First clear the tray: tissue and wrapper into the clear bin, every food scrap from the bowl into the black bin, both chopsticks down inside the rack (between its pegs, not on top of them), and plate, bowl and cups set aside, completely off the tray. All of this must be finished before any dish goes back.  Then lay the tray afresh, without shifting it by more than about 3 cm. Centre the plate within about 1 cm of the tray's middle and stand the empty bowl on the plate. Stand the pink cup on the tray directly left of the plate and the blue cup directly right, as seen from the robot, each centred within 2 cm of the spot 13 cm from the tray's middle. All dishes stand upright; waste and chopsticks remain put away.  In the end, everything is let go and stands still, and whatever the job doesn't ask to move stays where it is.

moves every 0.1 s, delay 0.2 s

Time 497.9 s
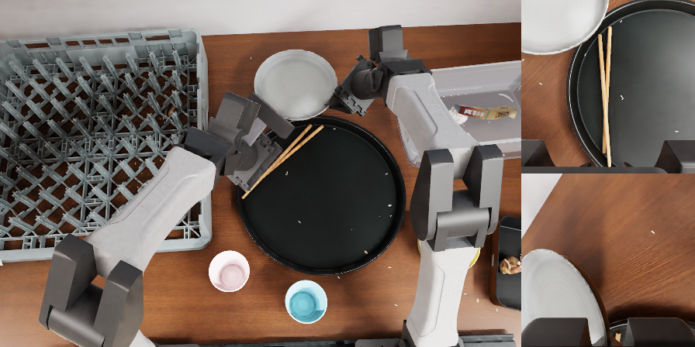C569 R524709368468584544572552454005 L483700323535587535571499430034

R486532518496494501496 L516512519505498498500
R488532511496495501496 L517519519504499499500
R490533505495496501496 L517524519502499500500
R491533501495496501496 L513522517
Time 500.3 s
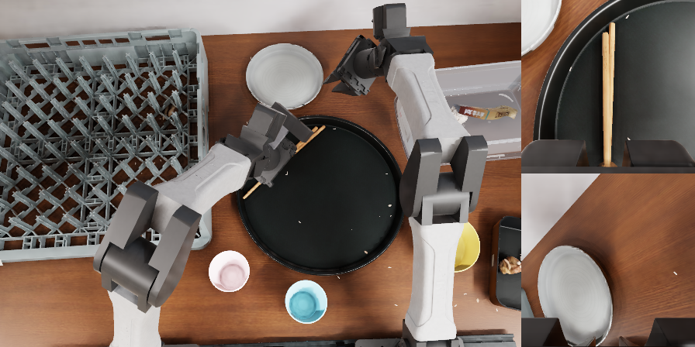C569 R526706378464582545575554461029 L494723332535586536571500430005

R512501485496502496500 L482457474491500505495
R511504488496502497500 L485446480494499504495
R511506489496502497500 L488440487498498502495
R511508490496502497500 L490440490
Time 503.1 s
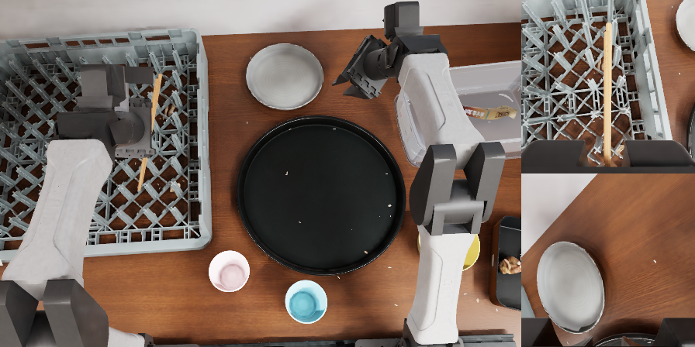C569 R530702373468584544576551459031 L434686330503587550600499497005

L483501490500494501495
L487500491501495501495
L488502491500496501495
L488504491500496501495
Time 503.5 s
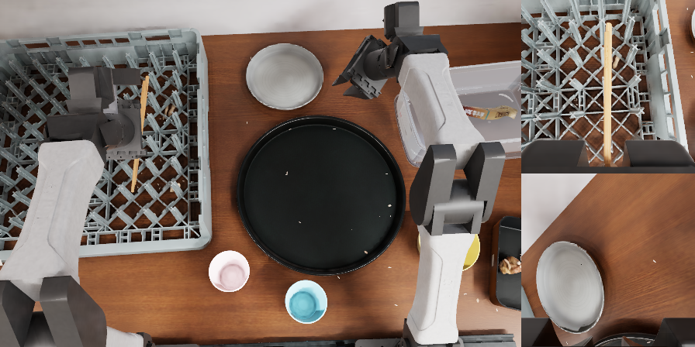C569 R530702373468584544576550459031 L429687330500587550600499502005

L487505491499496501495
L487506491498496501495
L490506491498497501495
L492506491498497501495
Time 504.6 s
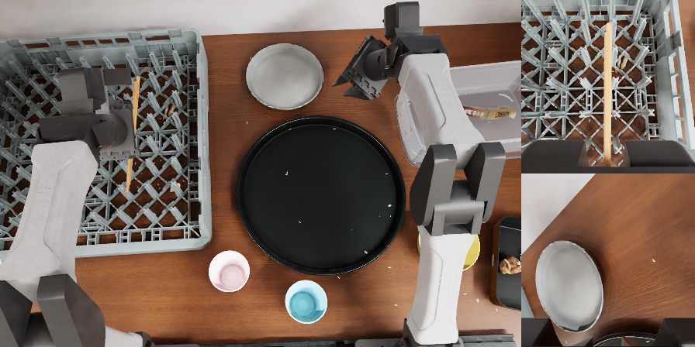C569 R530702373468584543576550459031 L426688330499587550600499505005

L498499496
L499498498
L499498498
L499497498
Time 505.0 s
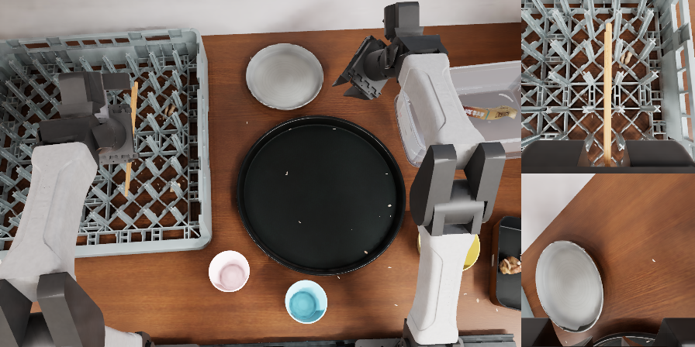C569 R530702373468584543576550459031 L425690328498588548600499507005

L499498498
L499498498
L499498498
L499498498
L499498498
L499497498
L500497499
L500496499
L500496499
L500496499
L500496499
L500496499
L500496500
L500496500
L500497500
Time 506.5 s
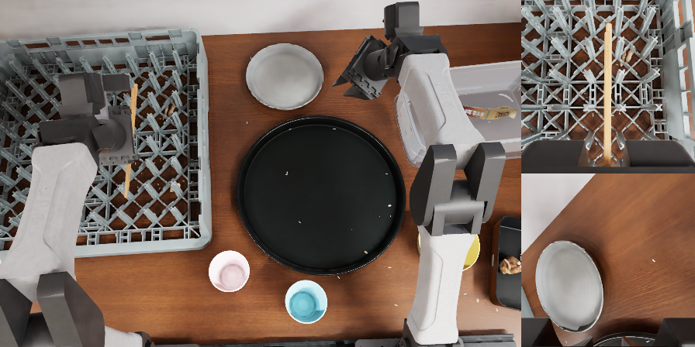C569 R530702373468584543576550459031 L425690328497588548600499507005

L500497500
L500498500
L500498500
L499512502499501501495
L497526504498501501495
L498537504495501501495
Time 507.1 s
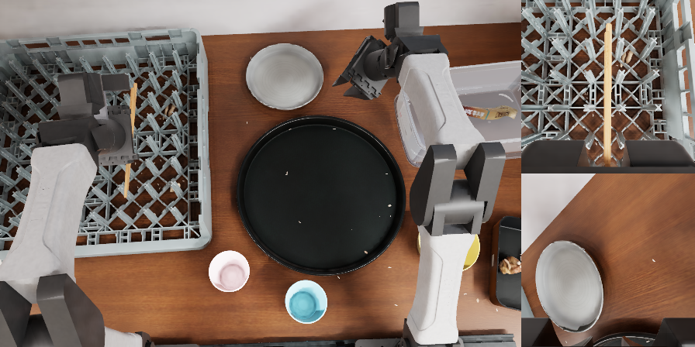C569 R530702373468584543576550459031 L425690328497588548600499507005

L500543504492501500495
L501546505491501500495
L502547503490501500495
L503541502492501500495
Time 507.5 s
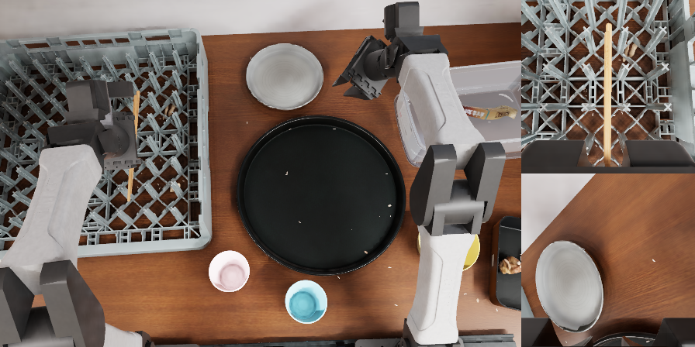C569 R530702373468584543576550459031 L424699328497590544600500507005

L503534504494501500495
L503529503496501500495
L503528503497501500495
L503528499496501500495
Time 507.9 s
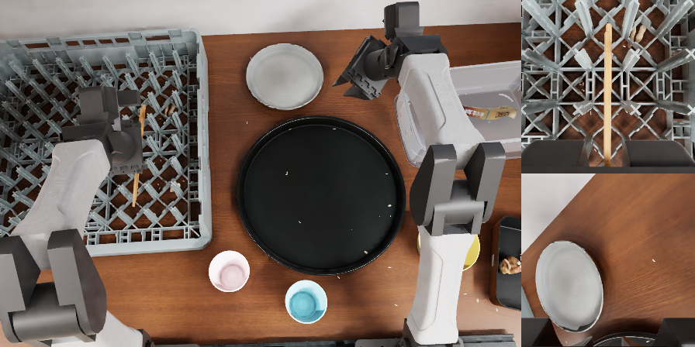C569 R530702373468584543576550459031 L424708328497592539600500508005

L503529496495501500495
L503524497495501499514
L503519498496501499507
L503514500497501500507
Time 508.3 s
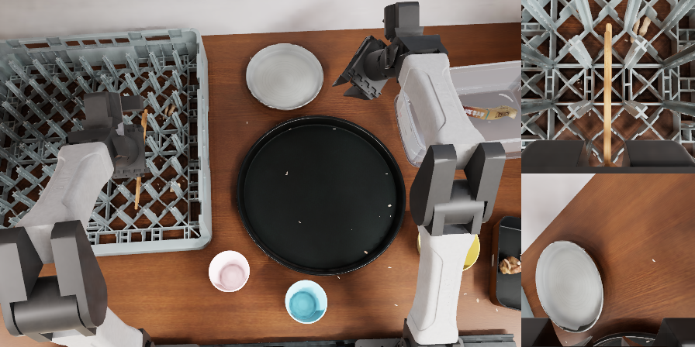C569 R530702373468584543576550459031 L424712327496592538600501508005

L504513501497501500500
L504513500496501500500
L503513499496501500500
L503513499496501500500
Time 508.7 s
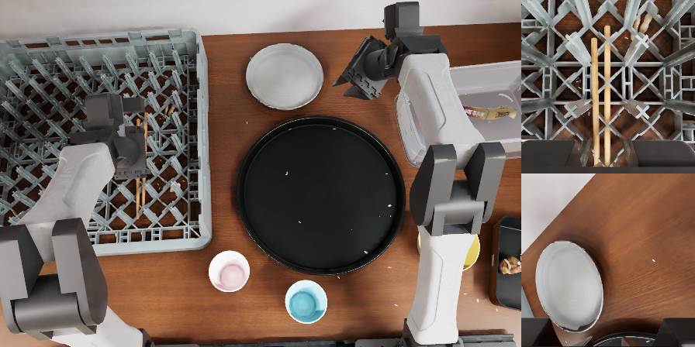C569 R530702373468584543576550459031 L424713327497592538600501508011

L503513499496501500500
L503513499496501500500
L504494488492501499500
L505474477489501499500
L504454482491501499500
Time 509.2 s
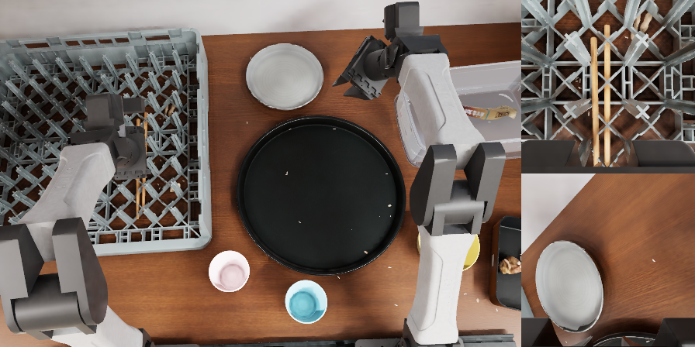C569 R530702373468584543576550459031 L424713327496593537600501508011

L503438491496501499500
L502434500502500500500
L501436502505500500500
L500450500505500500500
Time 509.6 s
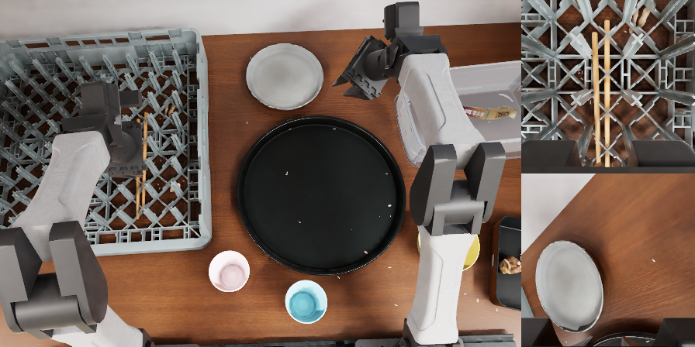C569 R530702373468584543576550459031 L424702326497595532600501508011

L500462500504500499500
L500475497
L502480495
L503483495
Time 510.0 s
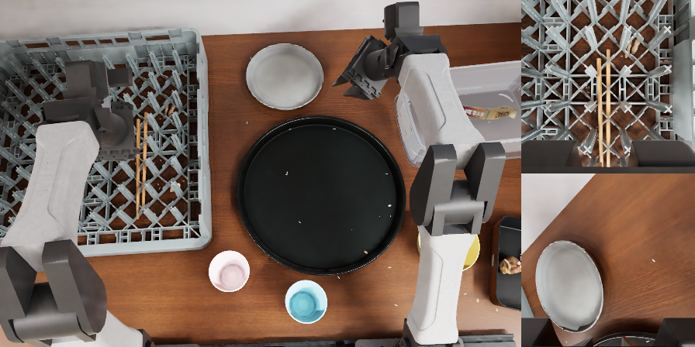C569 R530702373468584543576550459031 L424693329496593537600501508011

L503483495
L503483496
L503483496
L503483497
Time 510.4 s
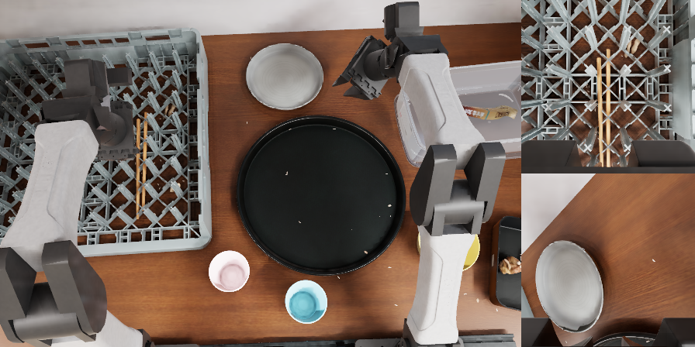C569 R530702373468584543576550459031 L424693329496593537600501508011

L502483497
L502483497
L503483497
L503483497
L503483497
L502483497
L502483497
L502485497
L502486497
L502487497
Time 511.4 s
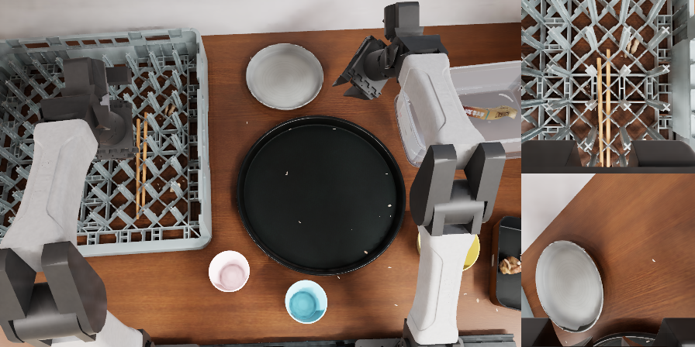C569 R530702373468584543576550459031 L424692329496593537600501508011

L502487497
L502486498
L502486498
L502487498
L502487498
L502487498
L502487498
L502487498
L502487498
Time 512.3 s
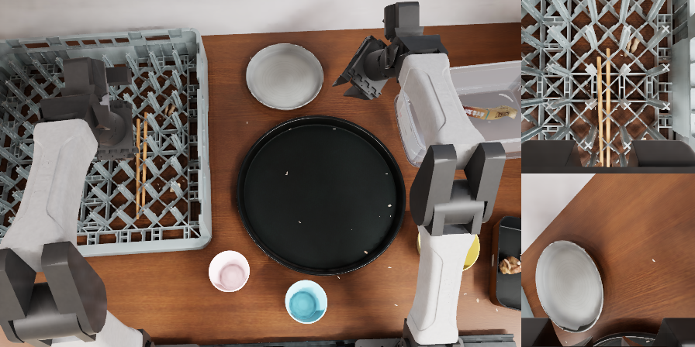C569 R530702373468584543576550459031 L424692328496593536600501508011

L501490499
L501496499
hold
L501502499
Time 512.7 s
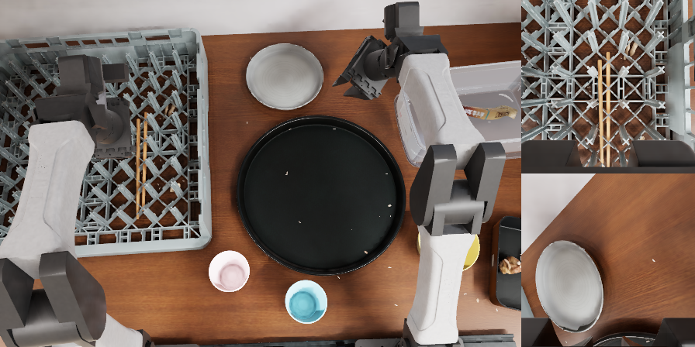C569 R530702373468584543576550459031 L424688328496592538600501508011

L501502499
R491508510502501501500 L509504486497499499526
R483515520503502502500 L517506473495498498526
R480519524504502502500 L519508468494497498514
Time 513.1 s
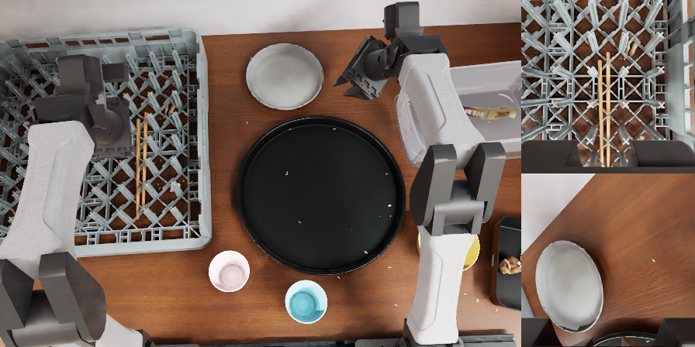C569 R530702373468584543576550459031 L424688328496592539600501508017

R479525528504502502500 L522508459493497498500
R477532528503501501500 L523508457493497498500
R477537527 L523507452493497499500
R482531522 L516507463493497500500
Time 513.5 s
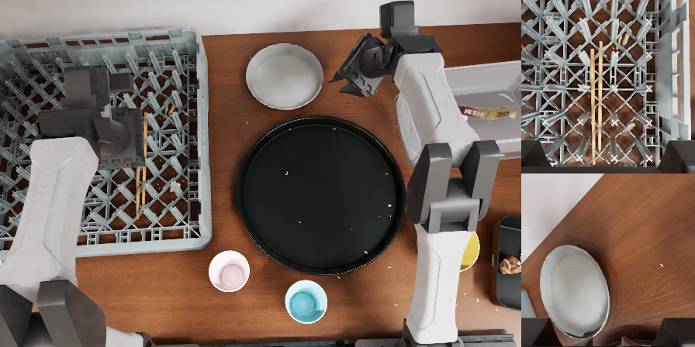C569 R528704376468583546575552459031 L429686321498592538600499509037

R485527519 L515507463494496501500
R487523519 L515509462494495501500
R487523521503501501500 L519510453493496501500
R487523519 L515509462494496501500
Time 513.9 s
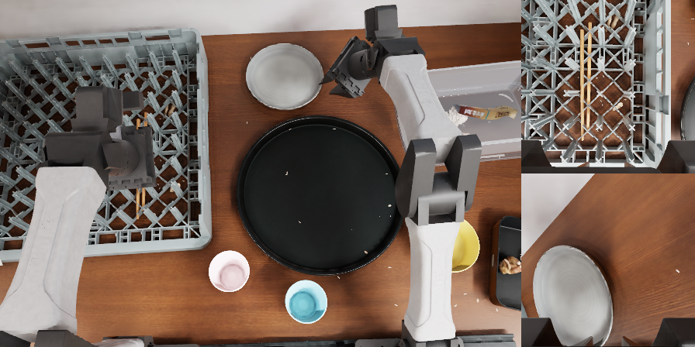C569 R524710379468584545575551458031 L435684311499593537599498510037

R487525515 L513509463494495501500
R486526513 L514512461494494501500
R486525515 L518514453493494502500
R487522514 L512512462493495502500
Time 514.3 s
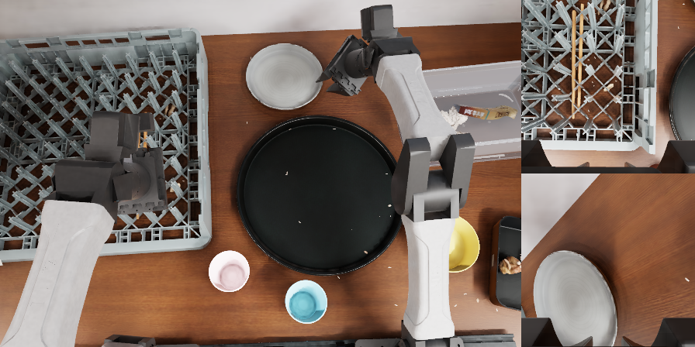C569 R522712381468583545575552459031 L441682300499593537599497511037

R487522514 L511512464494494502500
R487524513 L512514463495493502500
R487525513 L515516456495493503500
R486527513 L520514454496495502500
